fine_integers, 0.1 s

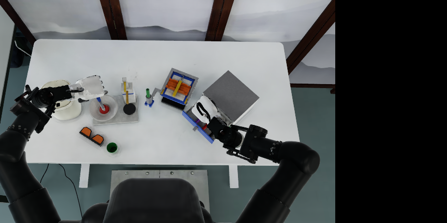R 454 -201 103, 0 0 -100, 73 69 0, 11, tips -54 130 174, -62 167 193, -61 125 142, -81 131 131, -100 135 121. L 516 237 145, 0 -1 -100, 40 -92 0, 63, tips 43 97 194, 49 185 206, 49 121 147, 71 121 140, 92 120 134. Camera 59 -41 1165, 36 -1 -93, 0 -100 1
45353,-20095,10263,-12452,-28816,7,1063,-5449,12951,17440,-6248,16713,19269,-6056,12527,14173,-8061,13065,13132,-10041,13527,12143,51576,23669,14517,30702,6434,-81,6320,4332,9688,19418,4946,18459,20608,4856,12054,14686,7059,12096,13976,9213,12033,13409

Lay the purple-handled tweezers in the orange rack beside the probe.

45635,-20085,12057,-12537,-28854,-90,0,-5449,12950,17441,-6249,16712,19269,-6053,12527,14168,-8061,13065,13132,-10040,13526,12142,51583,23659,14525,30691,6433,-80,6625,4335,9726,19421,4954,18405,20617,4855,12055,14686,7059,12096,13976,9212,12033,13409
